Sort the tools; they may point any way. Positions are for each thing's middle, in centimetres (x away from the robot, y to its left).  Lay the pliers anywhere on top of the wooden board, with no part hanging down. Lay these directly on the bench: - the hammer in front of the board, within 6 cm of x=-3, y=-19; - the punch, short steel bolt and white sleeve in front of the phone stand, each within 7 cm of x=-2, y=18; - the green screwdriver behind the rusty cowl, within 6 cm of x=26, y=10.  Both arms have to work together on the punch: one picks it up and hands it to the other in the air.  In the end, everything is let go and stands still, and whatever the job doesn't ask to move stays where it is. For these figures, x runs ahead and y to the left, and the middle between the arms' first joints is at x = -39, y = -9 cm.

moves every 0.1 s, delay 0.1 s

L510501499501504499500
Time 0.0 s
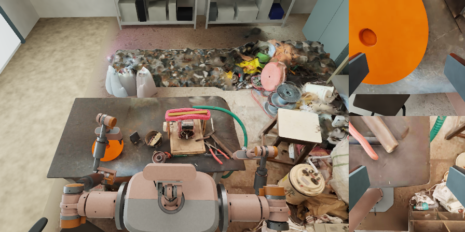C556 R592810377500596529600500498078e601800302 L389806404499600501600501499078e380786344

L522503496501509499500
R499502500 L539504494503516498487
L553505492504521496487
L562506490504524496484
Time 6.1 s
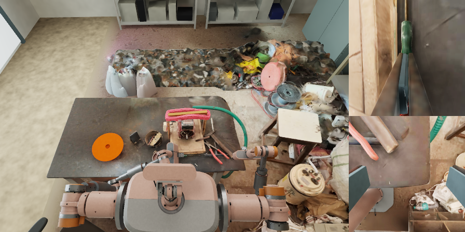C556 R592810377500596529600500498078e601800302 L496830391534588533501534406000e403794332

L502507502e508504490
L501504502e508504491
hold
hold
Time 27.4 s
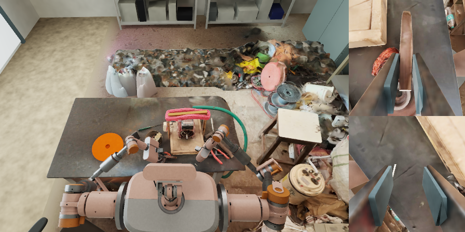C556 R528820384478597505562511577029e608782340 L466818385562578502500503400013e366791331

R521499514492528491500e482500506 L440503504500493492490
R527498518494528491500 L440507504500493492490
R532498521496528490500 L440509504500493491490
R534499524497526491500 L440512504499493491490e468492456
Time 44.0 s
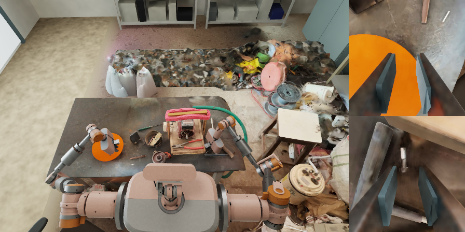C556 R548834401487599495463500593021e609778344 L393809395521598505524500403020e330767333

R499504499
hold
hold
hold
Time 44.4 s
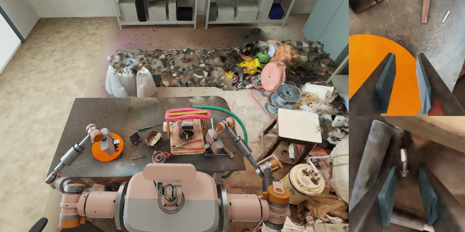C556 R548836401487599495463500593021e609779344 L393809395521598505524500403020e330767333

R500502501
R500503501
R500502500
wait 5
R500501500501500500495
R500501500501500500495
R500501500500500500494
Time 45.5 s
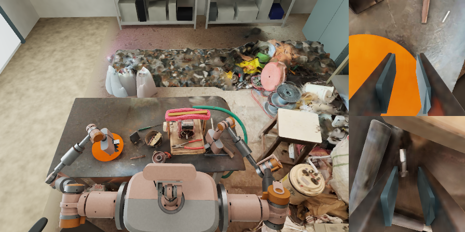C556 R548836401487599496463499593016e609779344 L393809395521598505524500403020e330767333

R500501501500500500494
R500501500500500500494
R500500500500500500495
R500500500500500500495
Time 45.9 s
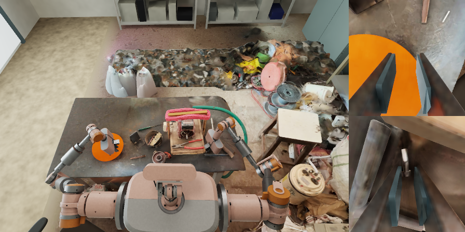C556 R548836401486599496463499593009e609779344 L393809395521598505524500403020e330767333

R500501500500500500495
R500501499500500499495
R500500499500500499495
R500500500500500500495
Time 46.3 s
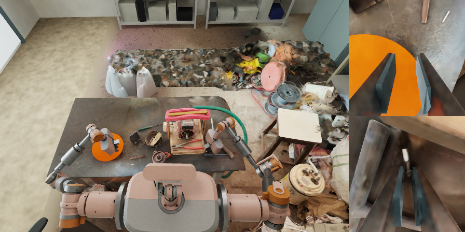C556 R548836402487599496463499593007e609779344 L393809395521598505524500403020e330767333

R501491500500500500507
R503482500
R503476501
R503473502
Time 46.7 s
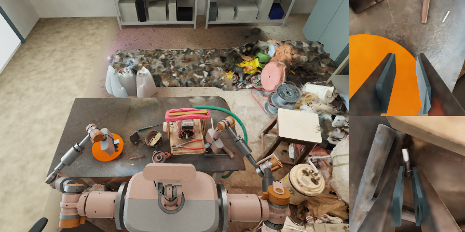C556 R548831401488599495463500593008e609778345 L393809395521598505524500403020e330767333

R502483502
R500494502
hold
hold
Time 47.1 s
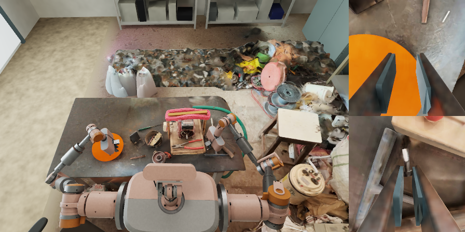C556 R549827402487599496463499593008e610776346 L393809395521598505524500403020e330767333

hold
R503491496
R505483492500501501500
R489481481501504504500
R472483470502507507500
R459489464502508509500
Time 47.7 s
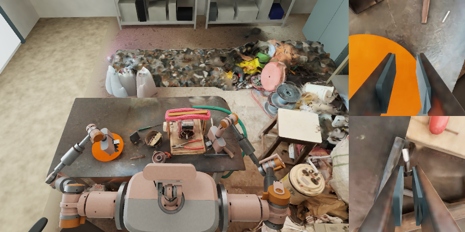C556 R545820395483598498470496595008e610779343 L393809395521598505524500403020e330767333

R453493464502508510500
R447496468501508510500
R445497472501508510500e469522479
R442498479501508510500e465520480
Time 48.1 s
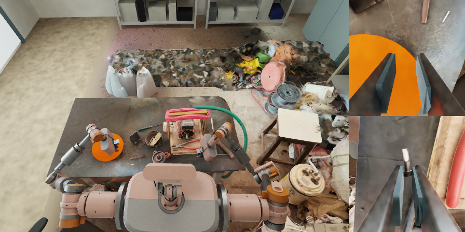C556 R521818382468595504485491598008e600788335 L393809395521598505524500403020e330767333

R440499483500509511500
R439501488500509511500
R439502490499508510500
R438501491499508510500
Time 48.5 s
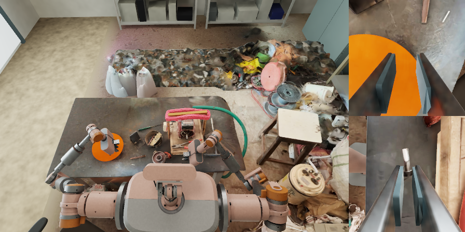C556 R500818379456589509498489599008e588793329 L393809395521598505524500403020e330767333

R438502492499508510500
R439503492499508510500
R439503493499508511500
R439504496499508511500
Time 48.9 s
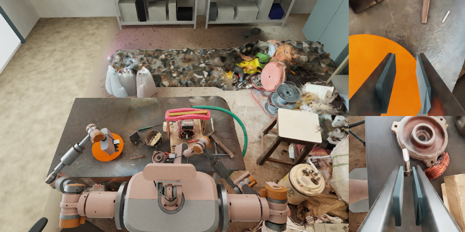C556 R475819377445582515512490599008e574795323 L393809395521598505524500403020e330767333

R439506498498508510500
R440509502498507510500e475496497
R440510504498507511500e478494502
R446515506498506510500
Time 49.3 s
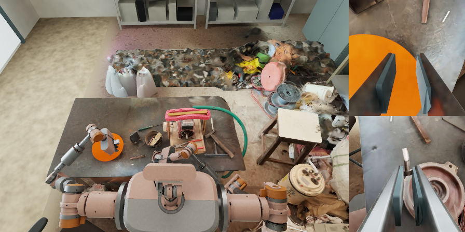C556 R450822379435573520525496597008e562795319 L393809395521598505524500403020e330767333

R450519506498506509500
R467521503499503505500
R483523499e498495510
R493518499e505496515
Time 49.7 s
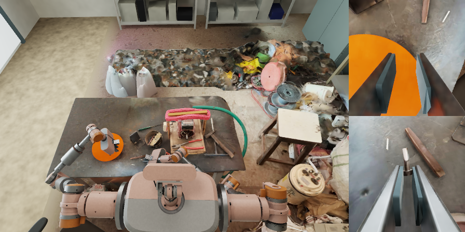C556 R435830381430567523530500595008e555793319 L393809395521598505524500403020e330767333

R497513501
R498506500500500500514
R499502500499501500512
hold
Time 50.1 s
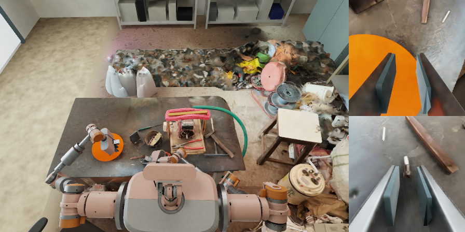C556 R435834382430568523531500595020e557793321 L393809395521598505524500403020e330767333

hold
hold
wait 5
R505492500
R510484500
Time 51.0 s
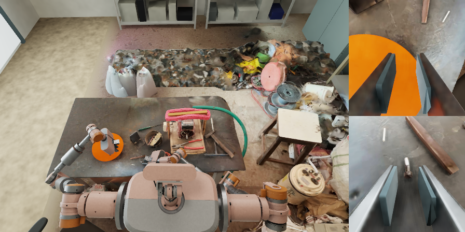C556 R435833381430568522530500595020e558793322 L393809395521598505524500403020e330767333

R525475500499501498500
R540472499498503497500e531502514
R551475498496504495505e537502515
R557481498496504493505
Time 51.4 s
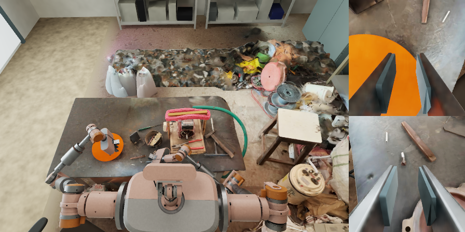C556 R449823379434572522534503594023e566794324 L393809395521598505524500403020e330767333

R559484499495506493506
R560486499494507493500
R560489501494507493505
R560490503495507493500
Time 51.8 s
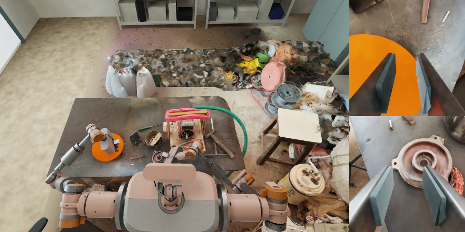C556 R473817378444580520543507590031e579795326 L393809395521598505524500403020e330767333

R561492507495508493500e531497507
R561494509495508493500e530496507
R561495511496507492506
R561496511496508492506
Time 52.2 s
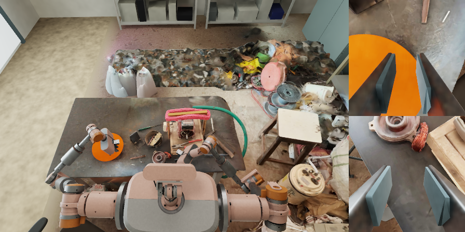C556 R498815380455587519554509584036e591794328 L393809395521598505524500403020e330767333

R561496512496508493505
R561496512495508493500
R560497514495508493500
R559497517496508492500
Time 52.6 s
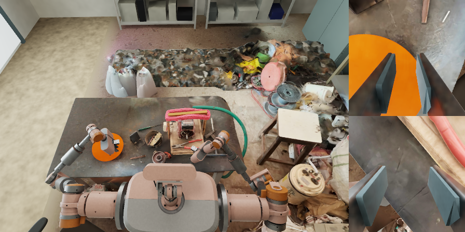C556 R522813383466592517564509577041e601791330 L393809395521598505524500403020e330767333

R558501523496509492500e519492506
R555503529496509492500e516491507
R550507534496509492505
R547509539497509492505
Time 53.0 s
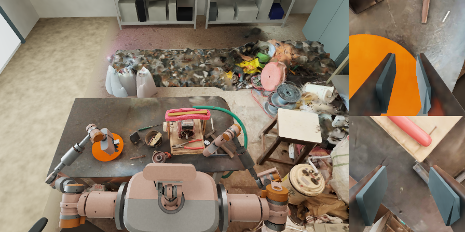C556 R544815393478596515573506568044e608787333 L393809395521598505524500403020e330767333

R544511542497509492500
R541511544497509493500
R528513546498507494500
R517515546499506495500
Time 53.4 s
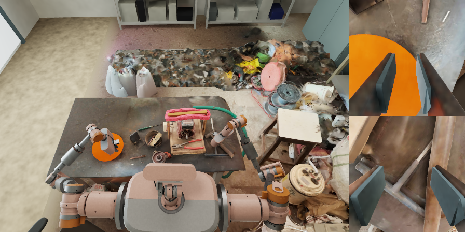C556 R561820411490599513581501558045e610781340 L393809395521598505524500403020e330767333

R502511534499503497500
R493507522
R493504510
R498501503
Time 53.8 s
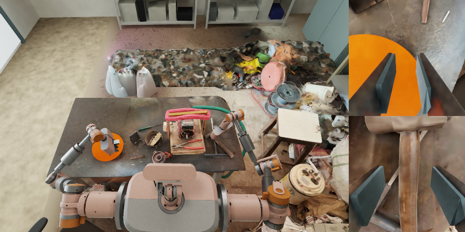C556 R560823421492599512583500556045e607777346 L393809395521598505524500403020e330767333

hold
hold
R499508504500502500500
R498515508500504500500
R498519507
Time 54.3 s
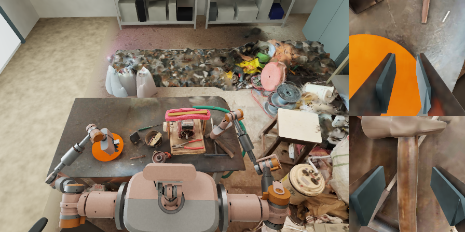C556 R560826423493599512584500554045e606777346 L393809395521598505524500403020e330767333

R498520504
R498516501
R499511500
R500505500500500500460
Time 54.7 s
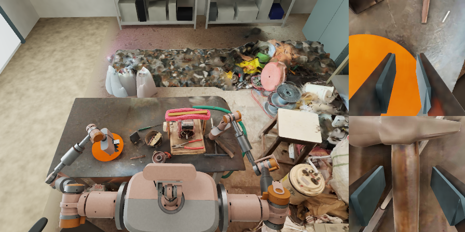C556 R560832424493599512585500553045e605778346 L393809395521598505524500403020e330767333

R500502500500500500460
R500501500500500500473
R500500500500500500474
R500500500500500500474
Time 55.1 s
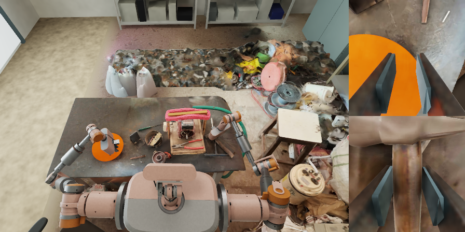C556 R560832424493599512585500553026e605778346 L393809395521598505524500403020e330767333

R502491497
R504481494
R506476490
R507473491
R505484495
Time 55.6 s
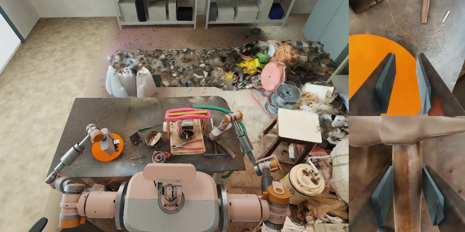C556 R562825420493599512585500553026e606778346 L393809395521598505524500403020e330767333

R502494499
hold
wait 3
R504494493500498500490
R507489485500496500490
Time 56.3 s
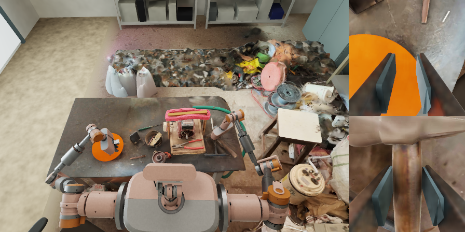C556 R562822419493599512584500554026e609778344 L393809395521598505524500403020e330767333

R509486466498487501490
R509485452497479501490
R508487443497476501490
R506489439497474501490
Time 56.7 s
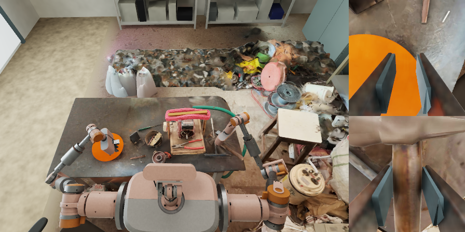C556 R565816398489599505563503577026e617780338 L393809395521598505524500403020e330767333

R495491439497474502490
R486493440497475502490
R469497449498480502490e486513490
R457501456498484501490e473515495
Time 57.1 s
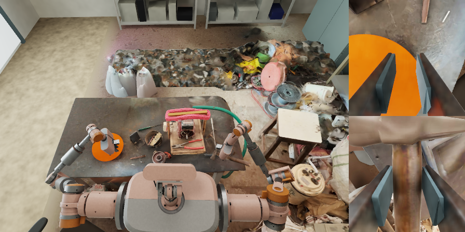C556 R559814378487599497538508592026e618783333 L393809395521598505524500403020e330767333

R444506470498486502490
R440509481499487502490
R438512495499488502490
R438514504499489502490
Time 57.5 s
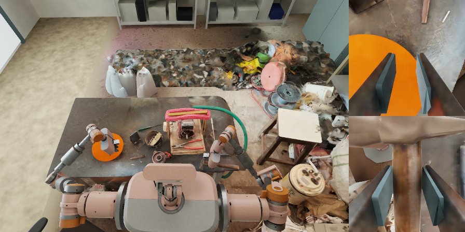C556 R536817370484599493520510597026e604786335 L393809395521598505524500403020e330767333

R438515510499490502490
R439515513499491502490
R443517513499492501490
R447520513499492501490
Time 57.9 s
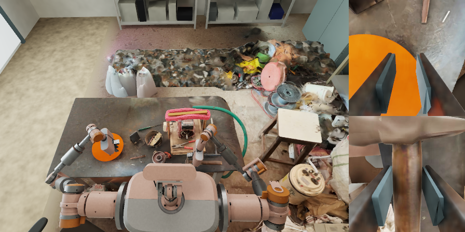C556 R512824376483598490507511599026e588785342 L393809395521598505524500403020e330767333

R465522508500495501490
R483522504
R494518501
R497513501
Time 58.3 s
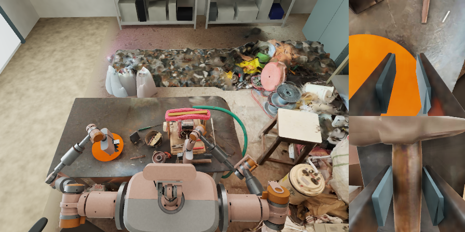C556 R503833379483598489503511599026e580784343 L393809395521598505524500403020e330767333

R498506500499500500516
R500502500500500500516
R500500500500500500510
hold
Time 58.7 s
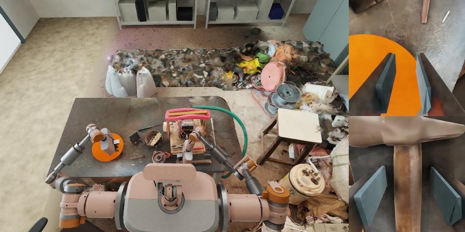C556 R502834379482598489503511599042e580784343 L393809395521598505524500403020e330767333

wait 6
R502492501
R503484502
R509472503
R516464503
